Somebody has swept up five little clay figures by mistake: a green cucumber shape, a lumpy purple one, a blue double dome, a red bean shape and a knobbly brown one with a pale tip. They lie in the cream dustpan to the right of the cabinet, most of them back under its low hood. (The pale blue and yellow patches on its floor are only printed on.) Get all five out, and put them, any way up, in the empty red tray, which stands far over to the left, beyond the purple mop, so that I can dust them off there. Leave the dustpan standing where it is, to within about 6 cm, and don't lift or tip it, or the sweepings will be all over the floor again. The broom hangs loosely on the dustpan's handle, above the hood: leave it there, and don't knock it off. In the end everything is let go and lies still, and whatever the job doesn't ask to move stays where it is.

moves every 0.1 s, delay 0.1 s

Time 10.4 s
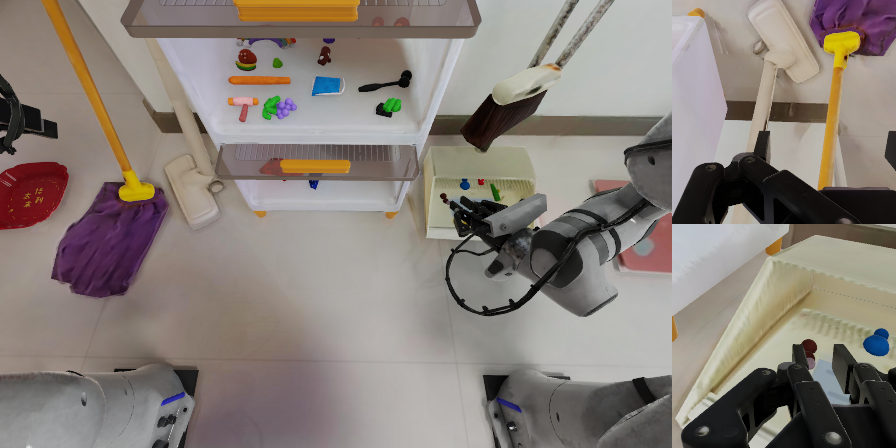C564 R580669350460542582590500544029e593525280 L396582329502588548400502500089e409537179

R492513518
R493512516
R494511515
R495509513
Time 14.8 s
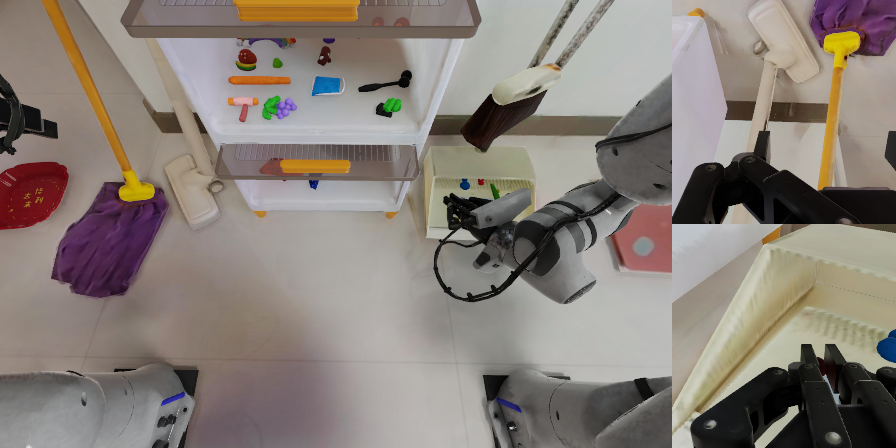C564 R578674354462544581590500543015e592528284 L396582329502588548400502500089e409537179

R508474452502493500490
R502475451502487500490
R500480465502488501490
R495483467501484501490
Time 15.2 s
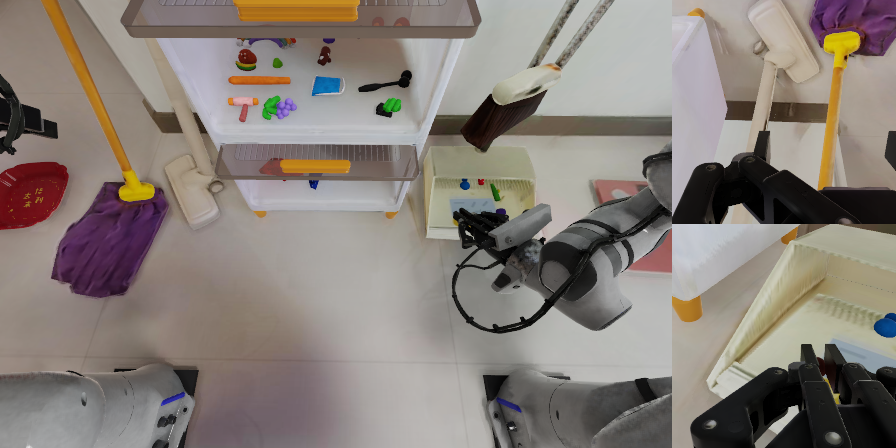C564 R580668340456544578587500549015e596522276 L396582329502588548400502500089e409537179

R489486467501479500490
R481490463500475499490
R479492461500473499490
R475495462499473498490
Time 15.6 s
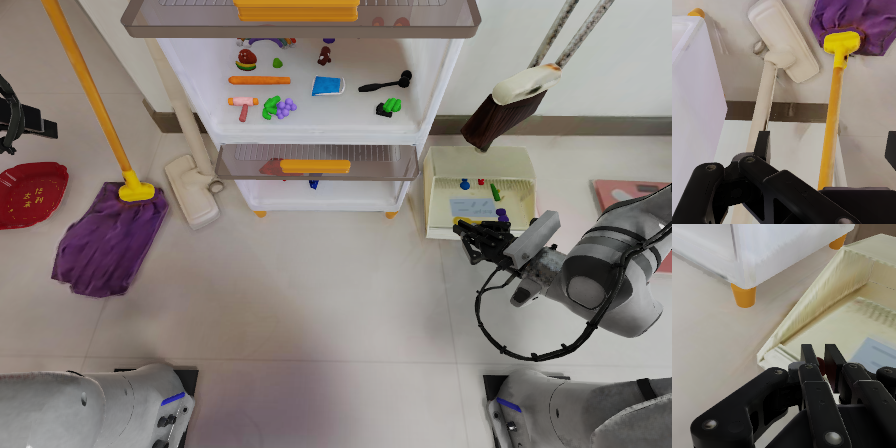C564 R575665330440543567575500566015e600519271 L396582329502588548400502500089e409537179

R474496463499472498490
R473498465499472497490
R472499467499472497490
R469500470499471496490
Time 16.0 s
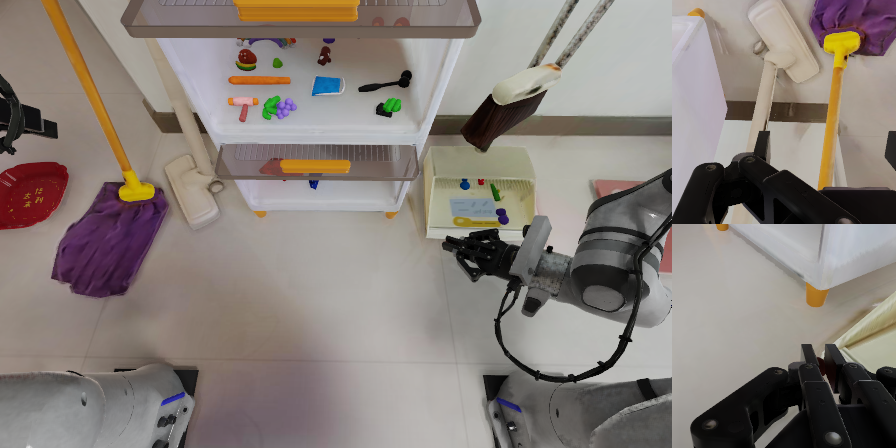C564 R566663318424543548554500584015e601518268 L396582329502588548400502500089e409537179

R465501473498470496490
R461502477498477497490
R459503481498485497490
R459504482497491498490
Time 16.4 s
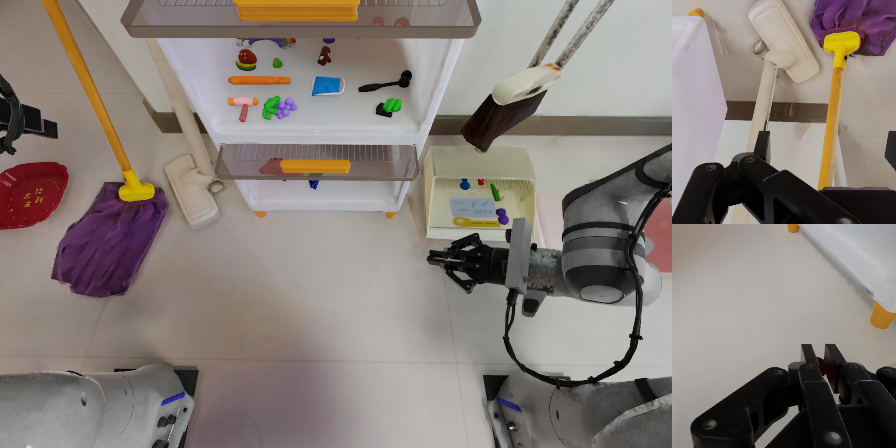C564 R555663309415544528531498595015e599517267 L396582329502588548400502500089e409537179

R458504485497495498490
R457503486498497498490
R457503486498498499490
R455503488
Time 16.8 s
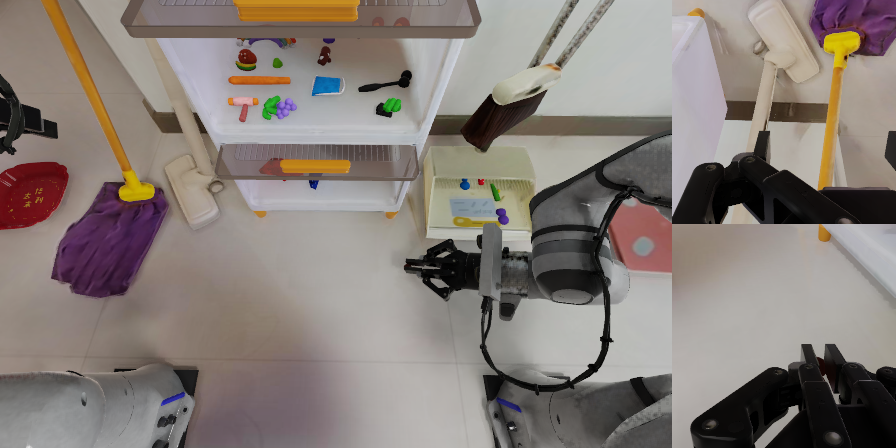C564 R541663305413544523525499597015e593517266 L396582329502588548400502500089e409537179

R455503491
R455504493499498498490
R453505496499498498490
R452505499499497498490
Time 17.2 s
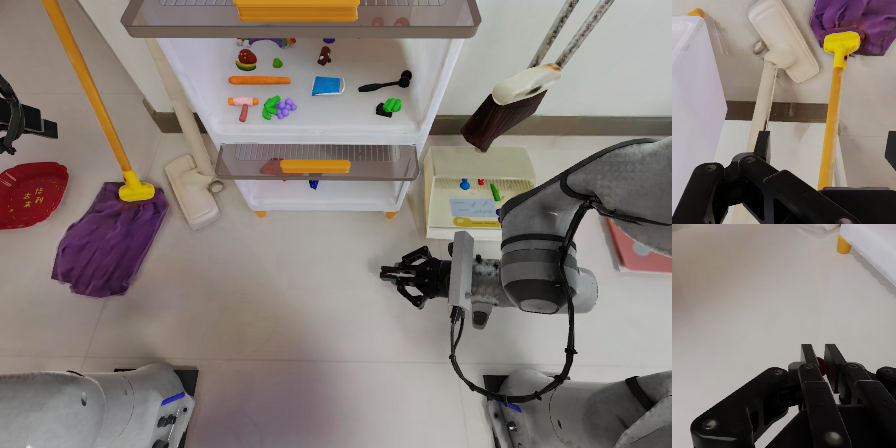C564 R527662301412543522524500597015e588517264 L396582329502588548400502500089e409537179

R451507500499498498490e481507508
R449509501498498498490e479509511
R449511501
R449512503498499499490
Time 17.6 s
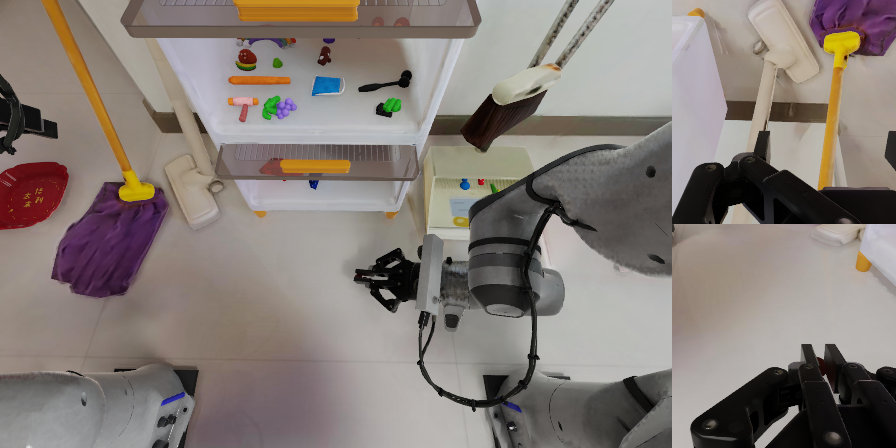C564 R513661299412543520522498598015e583518262 L396582329502588548400502500089e409537179

R449513502
R447514500498498499490
R446515499498498498490
R445515499498498498490
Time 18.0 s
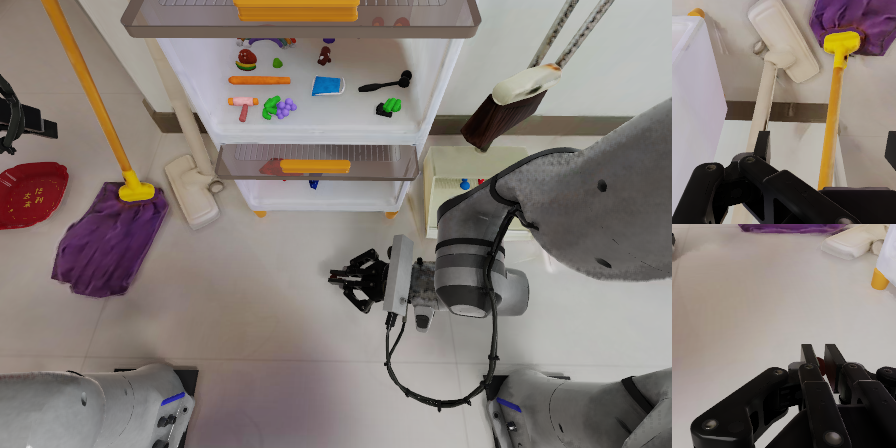C564 R499661298411541520521499598015e578520263 L396582329502588548400502500089e409537179

R445515500498498498490
R445515500
R445517500
R445519500499499498490
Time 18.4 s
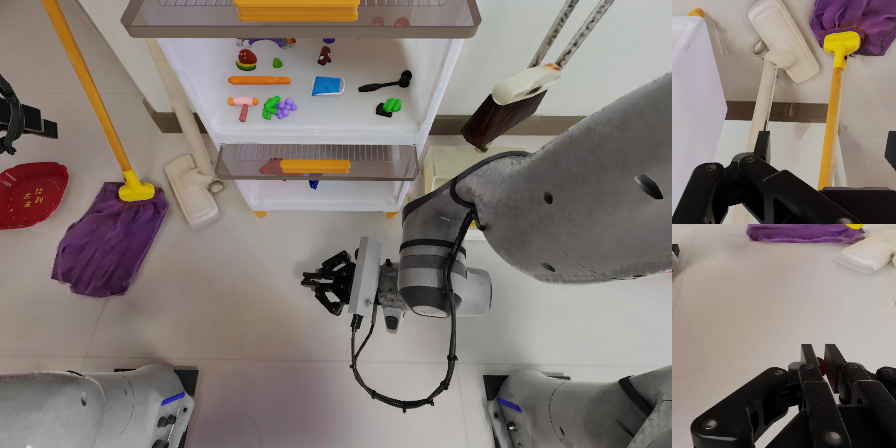C564 R484661297410541518519499598015e572522265 L396582329502588548400502500089e409537179

R447520500
R459520502499499498490
R468526503
R476529505
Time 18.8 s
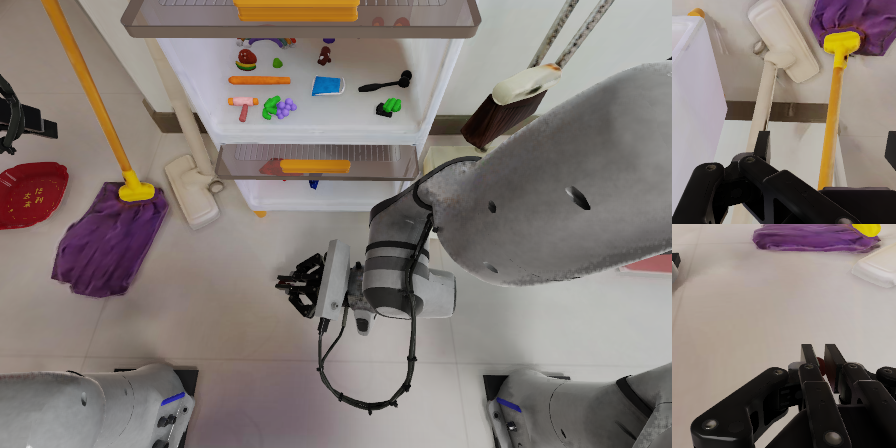C564 R472662296410540517518499598015e566526267 L396582329502588548400502500089e409537179

R480531506
R481530505
R483527504
R484524504
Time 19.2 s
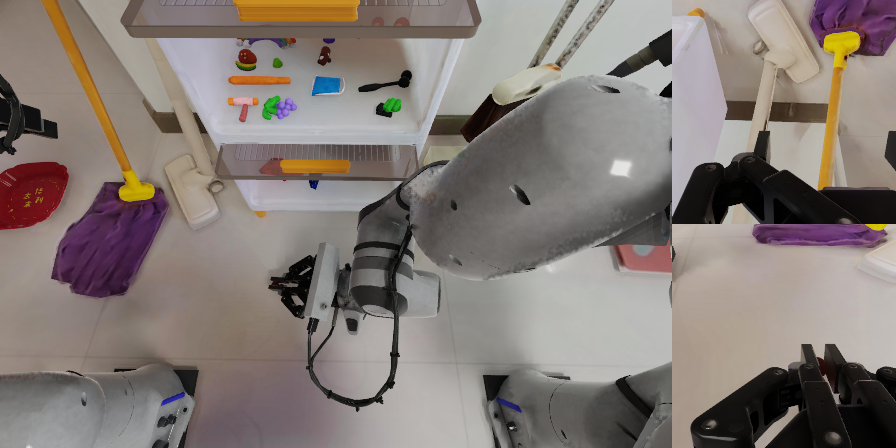C564 R467667297410541516518499598015e562530271 L396582329502588548400502500089e409537179

R485521504e488519517
R486520504e490518517
R487519504
R489519504
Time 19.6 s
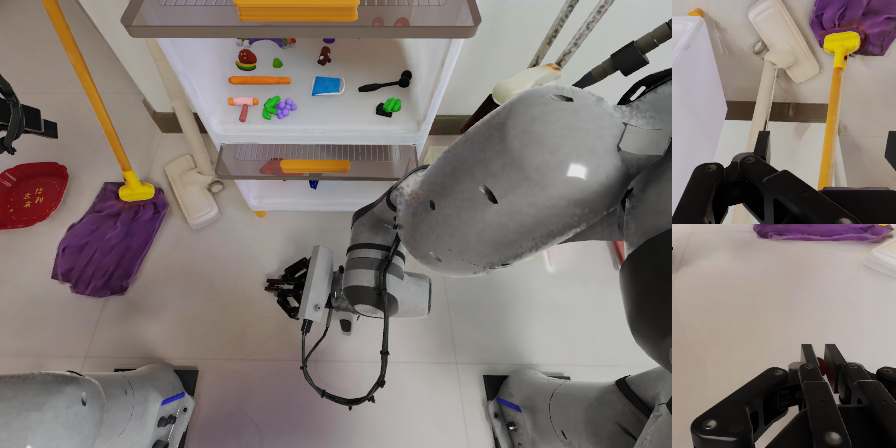C564 R465670296410541516517499599015e560533273 L396582329502588548400502500089e409537179

R491517505
R493515505
R494512505
R495511505
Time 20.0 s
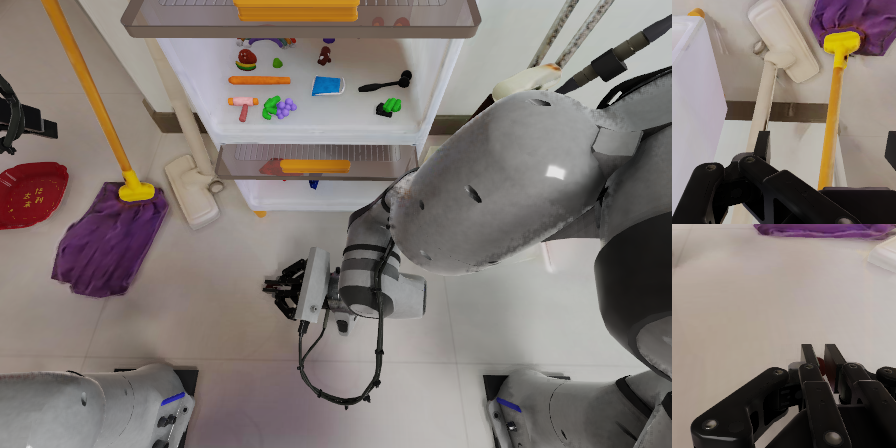C564 R463672296410541516517499599015e558535274 L396582329502588548400502500089e409537179

R495510505
R496509504
R497507503
R499505502
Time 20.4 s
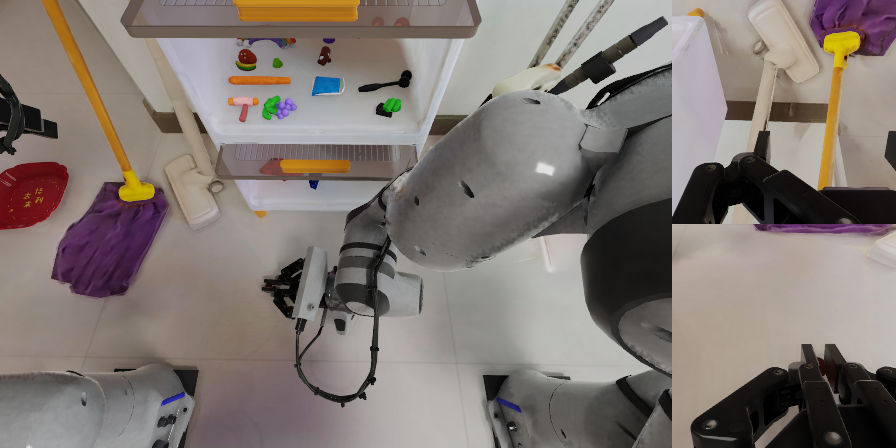C564 R462674297411542516518500598015e558537276 L396582329502588548400502500089e409537179

R500502500
hold
R501498499
R501498499
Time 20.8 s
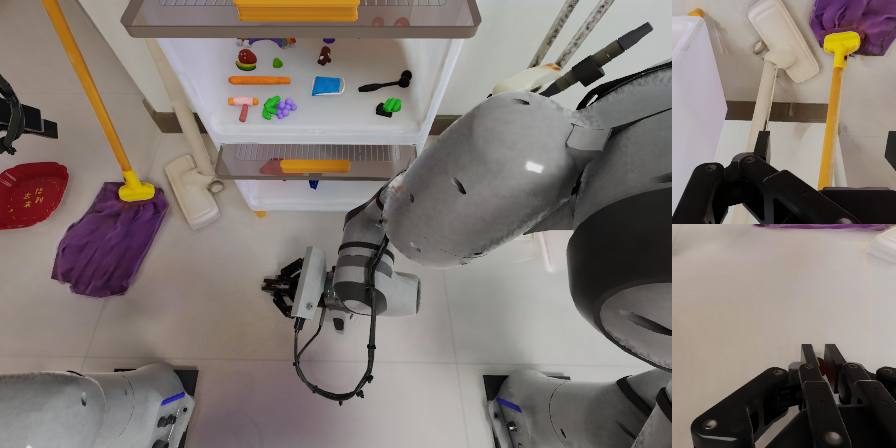C564 R462675298411542516518500598015e557538277 L396582329502588548400502500089e409537179

R501498499500500500528
R501498499500500500528
R501497499500500500528
R501496499500500500518
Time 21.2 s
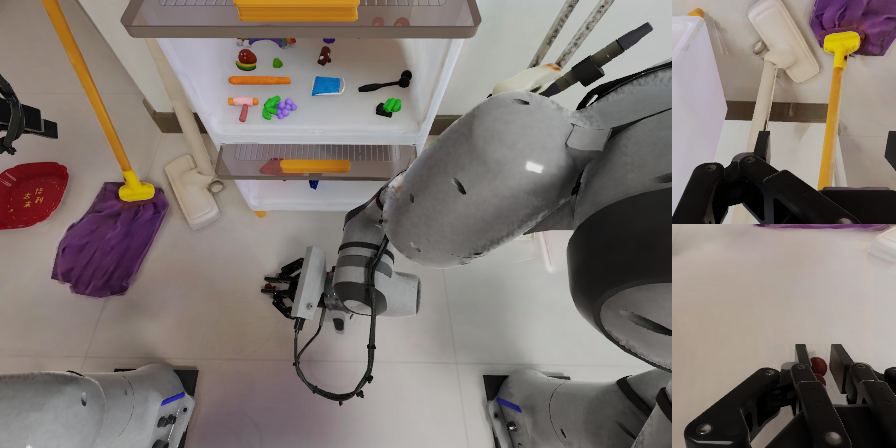C564 R462675298411542516518500598029e557538277 L396582329502588548400502500089e409537179

R508483496500500501509 L506510498498506502460
R515471492 L513521497497512505460
R517468491 L514522496496512505460
R530469492499499496500 L517525496496514505460
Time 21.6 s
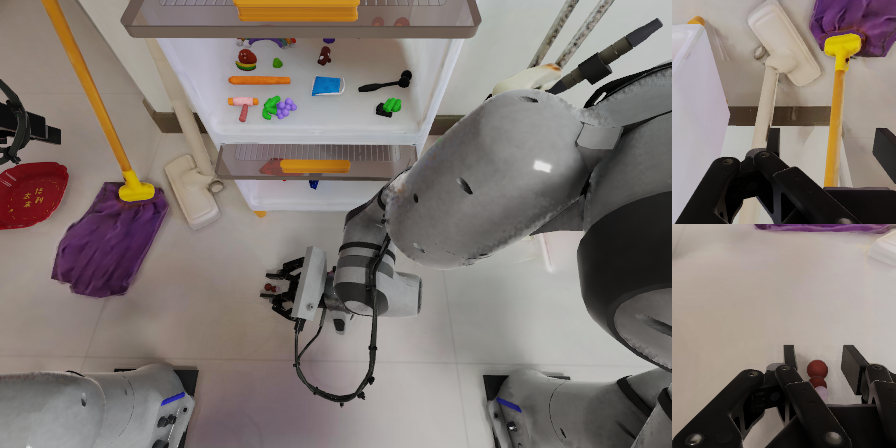C564 R462673297411542516518499598043e559536276 L397585328502589546400500505069e408537179

R541473493498498492500 L517524497497515506469
R548475494497497489500 L518525497497516506479
R553479494497497489500 L518525498497516506490
R555483495496496488500 L518526498497516506500
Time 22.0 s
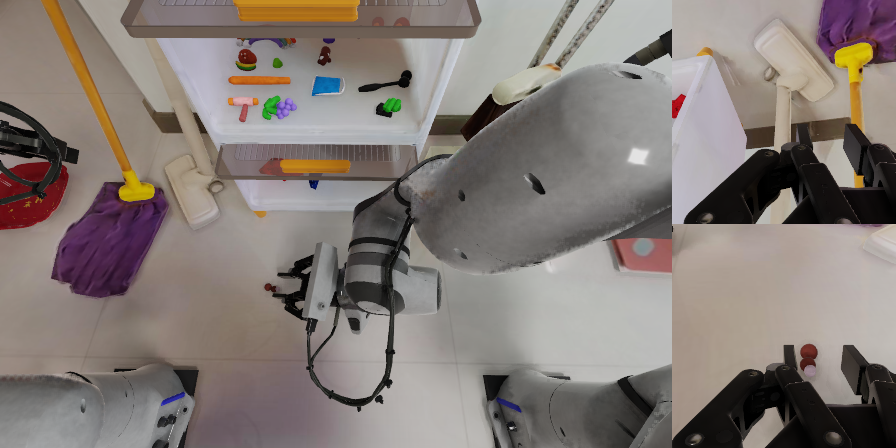C564 R472668296415550515516497599043e565529270 L402592326504591541402496518033e405536180

R556487494496496488500 L518526498497517507500
R556489495496496488500 L518526498497517507500
R556490495496497488500 L518526498497517506500
R555491495496497488500 L519525497497517506500
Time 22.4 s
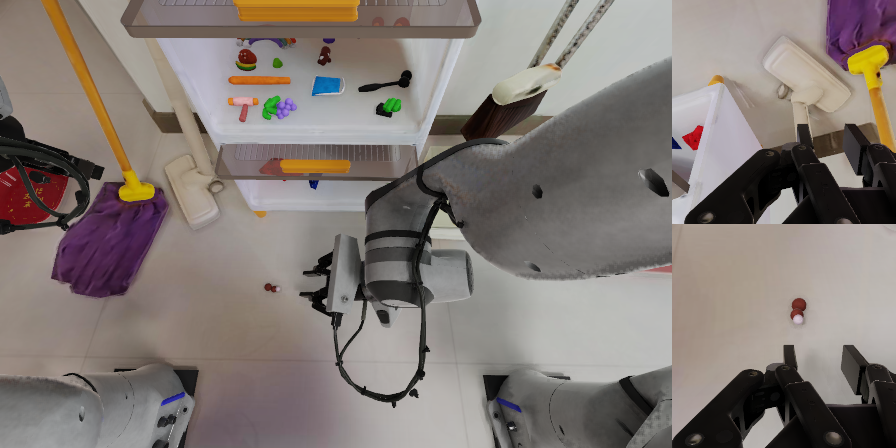C564 R487667296423562511511497599043e572522264 L407600325504593537406491533033e402535181

R554491495496497488500 L519525497497517506500
R554491496496497487500 L519525497497517506500
R553491496496497487500 L519525496497517506500
R553490496498495487500 L519525496497517507500
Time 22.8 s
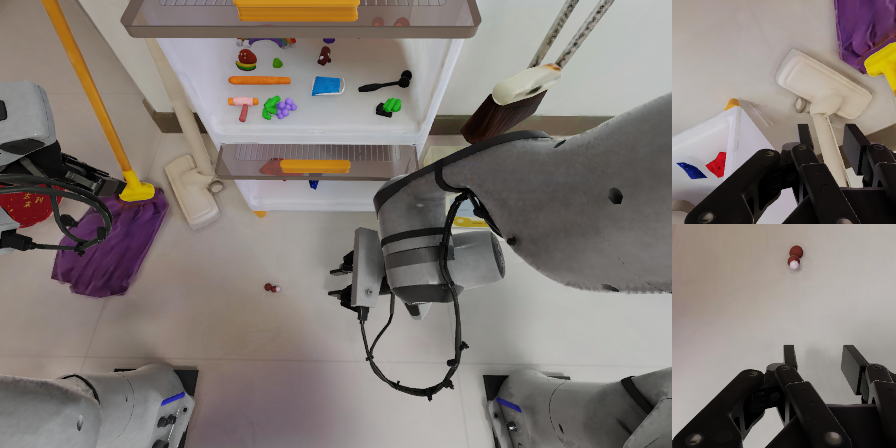C564 R503667297432573506507498600043e577518259 L411607323504594532413488547033e399533184

R553490495499492487500 L520525495496517507500
R550491495499491489500 L519524496497517507500
R550491495500490488500 L520524495496517507500
R551492495500489488500 L521525495496518507500
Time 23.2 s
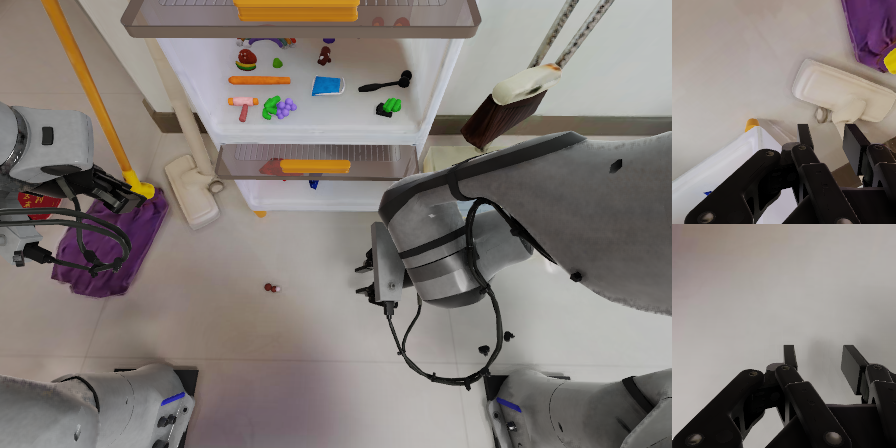C564 R517666297443582502498497600043e583515253 L416614322503596528421485560033e396530187

R547493495500489489500 L520523495497517506500
R548493495500488489500 L520523494497517507500
R551493496500488488500 L521524493496518507500
R547494495500489488500 L519521493497516507500e490488521
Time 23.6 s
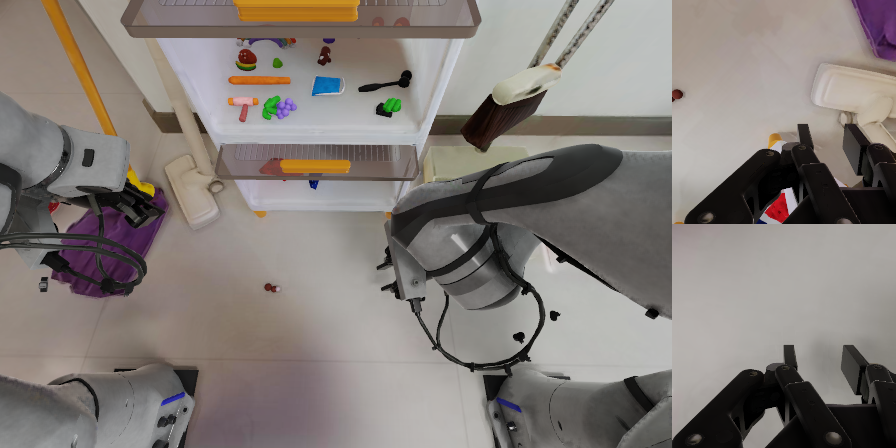C564 R531665299455589497483495598043e587513248 L422621319501597523433484572033e394527192

R548494496500489488500 L521522493497517507500
R549494496500488487500 L522523493496518507500
R546495496500489488500 L520521493496517506500
R547496497499489488500 L521522492496517506500
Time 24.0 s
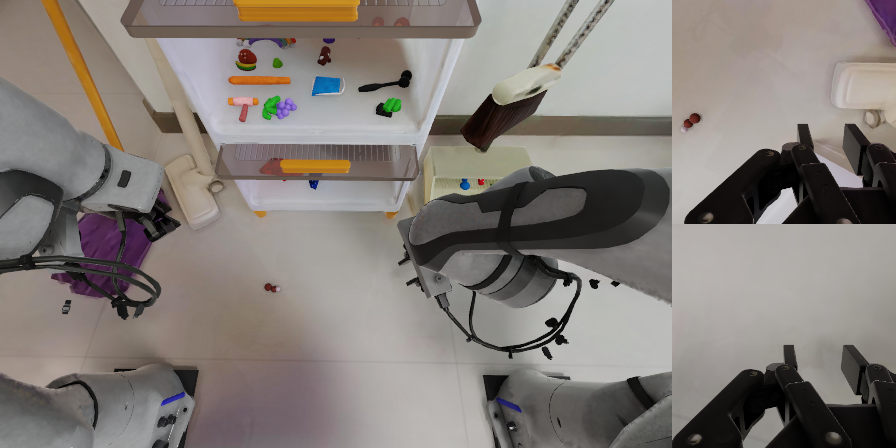C564 R544664302468595495469494595043e592512243 L427627317498598519445483582033e392524198

R548496498499488487500 L521522492496518506500
R545497497498489488500 L520520492497516506500
R546497499499488489500 L521521491496517507500
R547497501500485490500 L523523490496519507500
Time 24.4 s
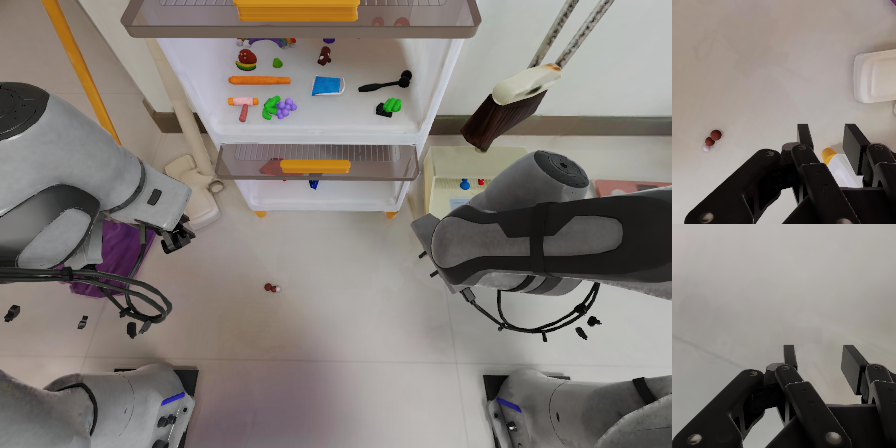C564 R556663306480598496456494590043e594511240 L432633314496599515459484590033e392520205

R541498499500487492500 L521520491496517506500
R543498501501485493500 L522520491496517506500
R545498504501482493500 L522520490496518507500
R542499503501483494500 L521517492497516506500
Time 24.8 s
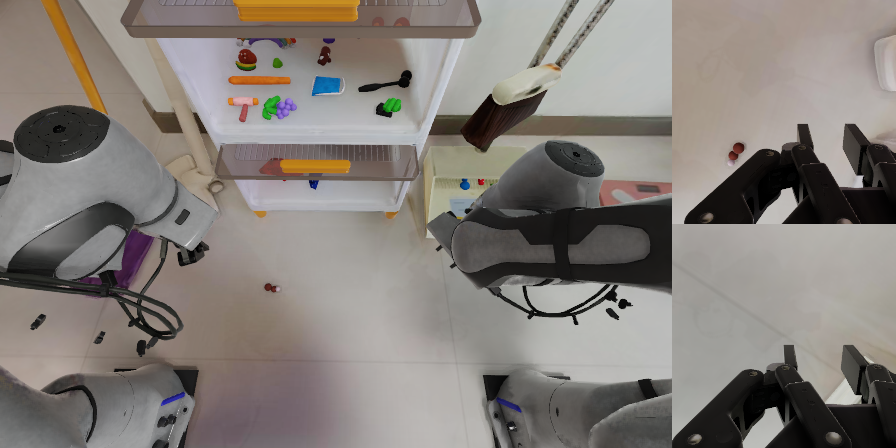C564 R567662311489599499444494582043e596511239 L438639311492599512474486596033e394517212

R544499507502483494500 L522517492496517507500
R544499510503482493500 L524517492496518507500
R541500510503483493500 L523515493496517506500
R542500513503482493500 L524516493496517506500
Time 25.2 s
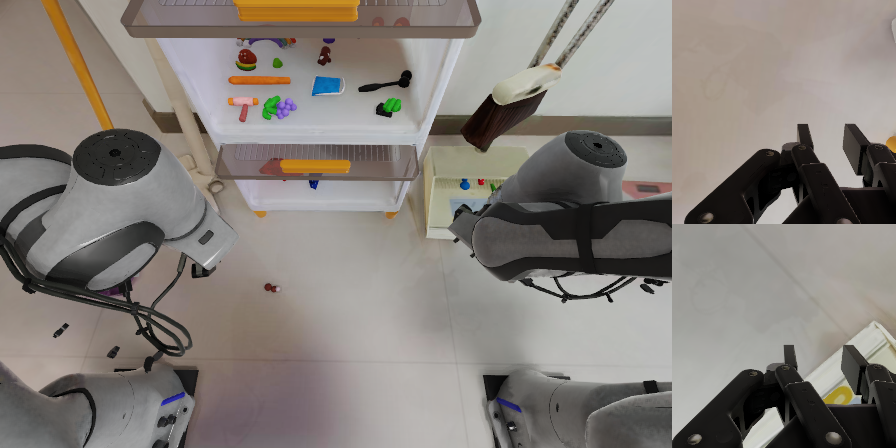C564 R578661316494600503430494571043e597511239 L443645307488599510489489599033e397514219

R542501515503481493500 L525517492495518507500
R539501515503482494500 L523515493496517507500
R540502517503482494500 L525517493495517507500
R541504520503481493500 L526518493495518507500
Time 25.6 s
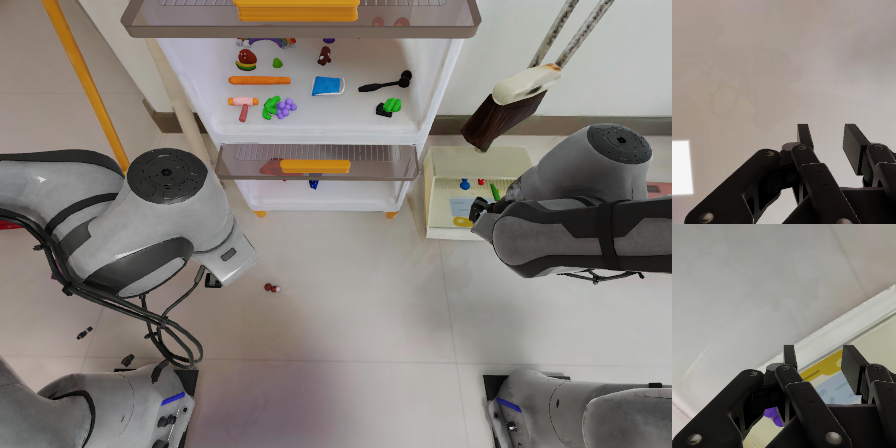C564 R589660323499599510419494558043e598511239 L449649303483598508505493600033e401512226

R538505519502483494500 L524517494496517506500
R538508521502481493500 L528522493496515505500
R536510521502481493500 L530525492497512504500
R532512519501483494500 L529524493497510504500
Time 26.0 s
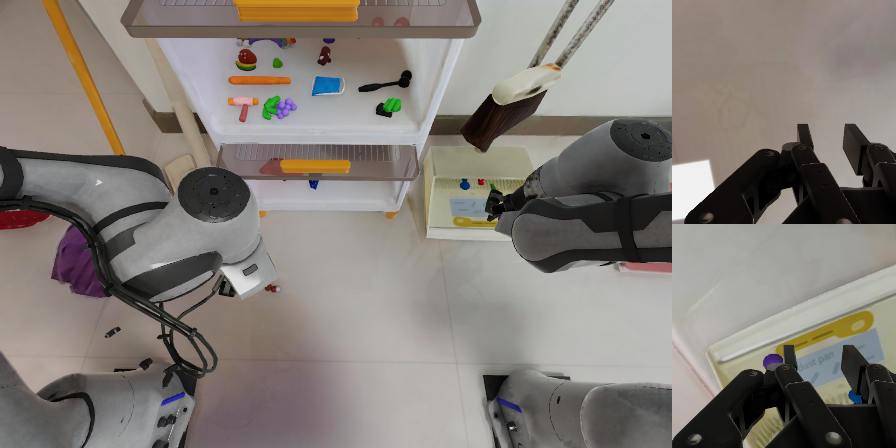C564 R599658331503598518409496542043e599511243 L455655300479598507519497598033e408511234

R527516516499488496500 L526523494498506503500
R522518514498492497500 L523520496499503502500
R517518512497495498500 L521517497
R515518510497496499500 L518514498
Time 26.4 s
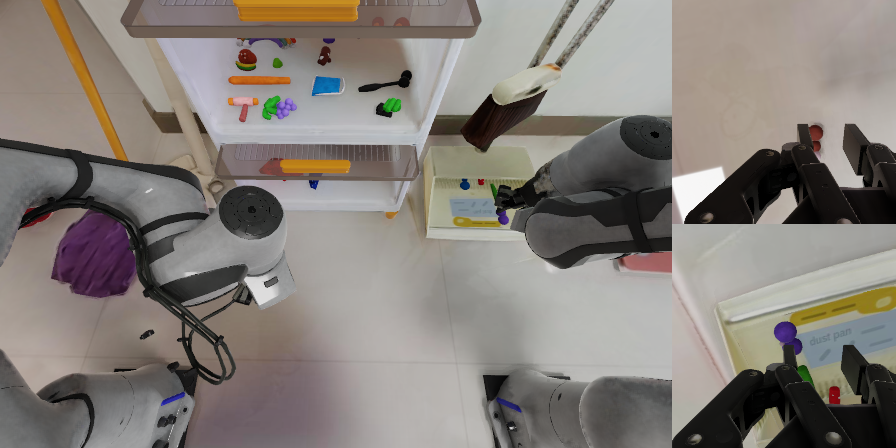C564 R606660337505597522405498531043e602512250 L461661298477597505525501597033e416511242

R513516507497498499500 L516511498
R512515505497498499500 L514508499
R512514503496498499500 L513507499
R511513502496499499500 L512506499
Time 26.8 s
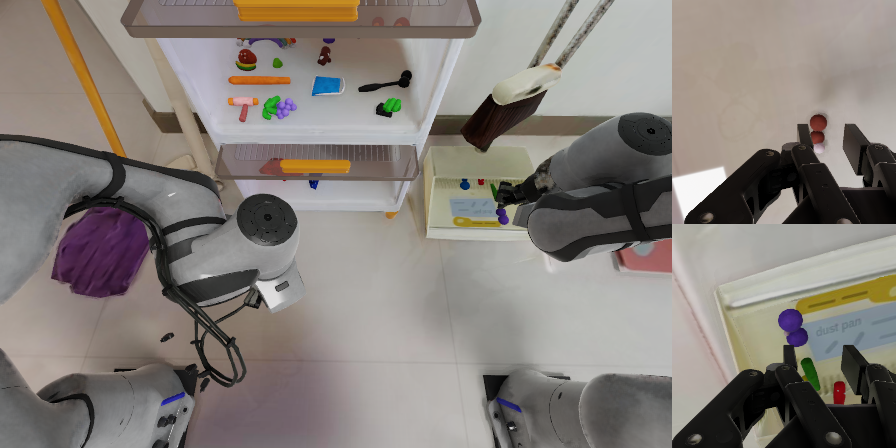C564 R608662341505597522405498530043e604513255 L464665297477597505526501597033e420512247

R511513502497498499500 L512506499
R511513501497498498500 L511505499
R510512498497498498500 L509503499
R508511496496499499500 L508502500
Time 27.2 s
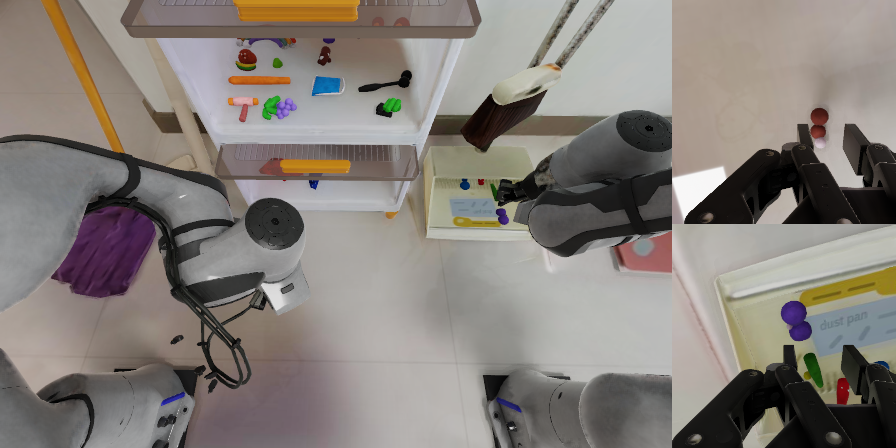C564 R610663343505597523404498528043e605514258 L466667297477597505526501597033e422512249

R505509495496501499500 L507500500
R504508494497501499500 L506500500
R504508494497501499500 L506499500
R504508493497501499500 L505499500
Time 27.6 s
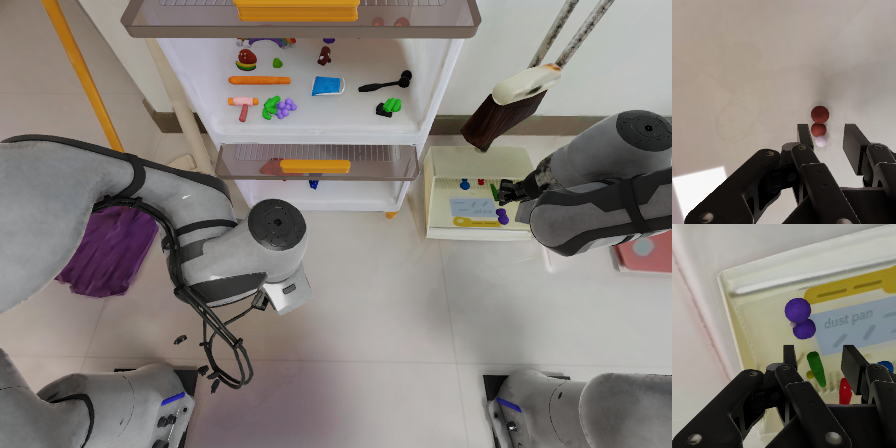C564 R611664344505597522404499527043e605515259 L466667297477597505526501597033e422513250

R503507494497501500500 L505499500
R502505495 L503500500
R500502497
hold
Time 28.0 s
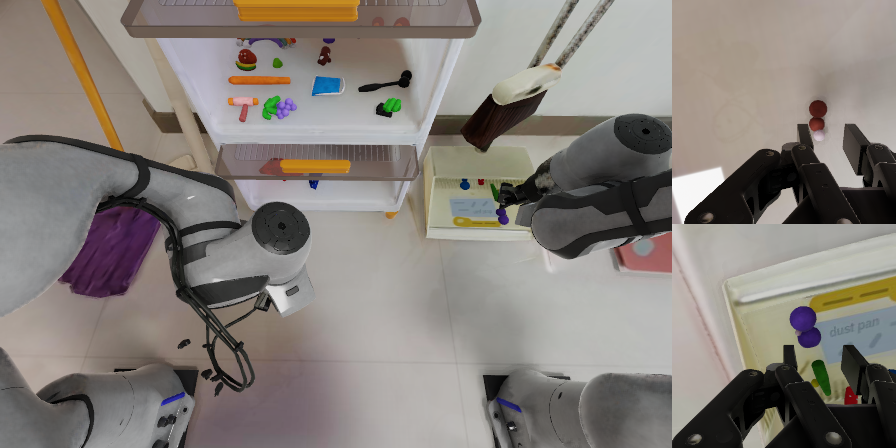C564 R611666342505598521404499528043e606515260 L467667297477597506526500597033e423513250

hold
hold
hold
hold
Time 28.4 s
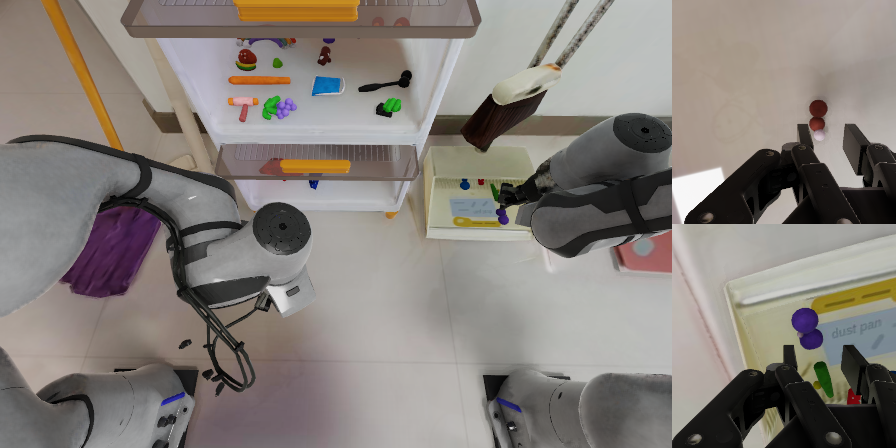C564 R612666342505598520404500529043e606515261 L467667296477597506526500597033e423513250

hold
hold
hold
hold
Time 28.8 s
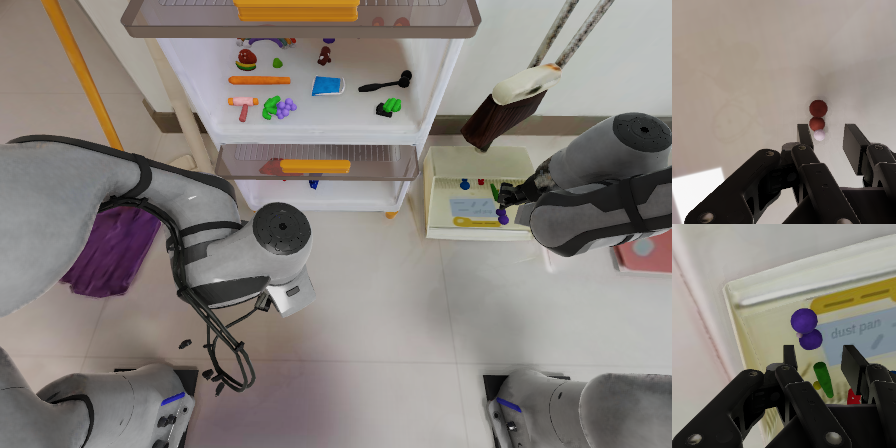C564 R612666342505598520404499529043e606515261 L467667296477597506526500597033e423513250

hold
hold
hold
R502508495 L492506502500504500500
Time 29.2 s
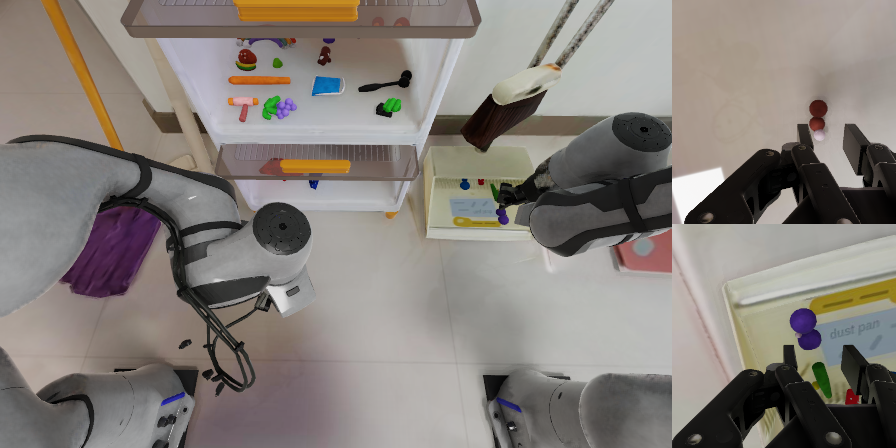C564 R611666342505598520404500528043e606515261 L467667296477597506526500597033e423513250

R502516491 L487512504500507500500
R503521488 L483516504500508500500
R501520490 L485515502499506499500
R498521495 L488515500499503499500
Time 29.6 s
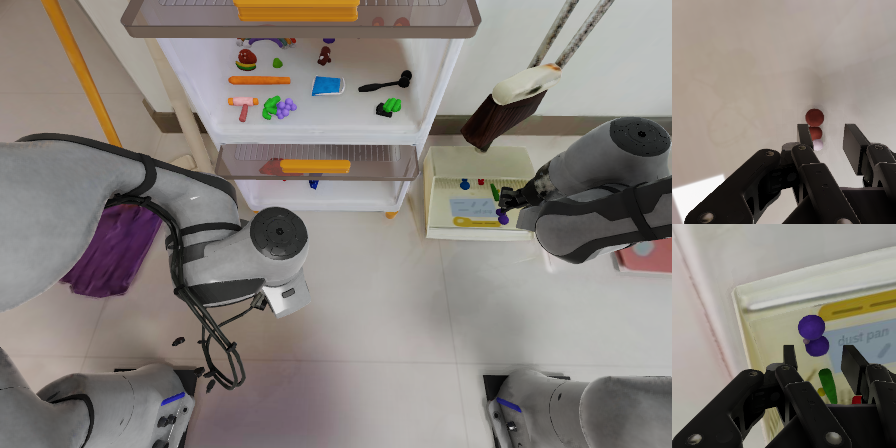C564 R613668340507598519404502527043e606515262 L465669298476597508532500595033e424513252

R496521499501502502500 L491515499
R496520502501502502500 L493514499
R496519504502502502500 L493514499
R497518506502502502500 L494513499
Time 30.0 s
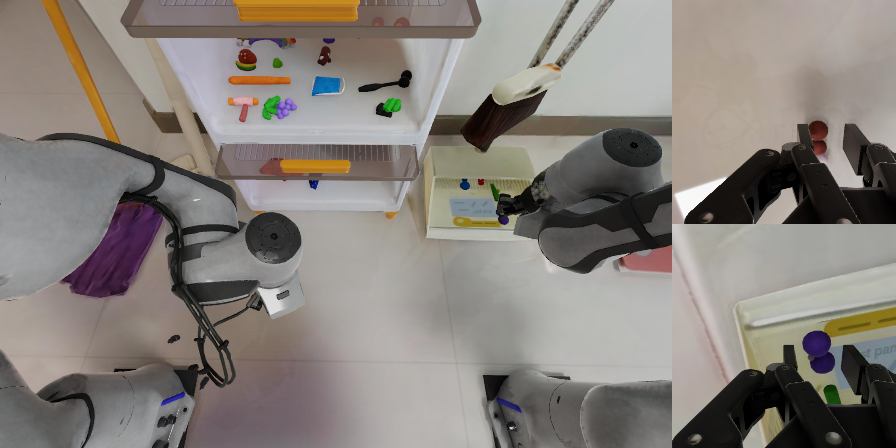C564 R613671339507598518404502527043e607517265 L463673298476597509534500594033e426514255

R498518506502502502500 L494513500
R498518506 L495512500
R498517506 L496510500
R498514505 L497507500
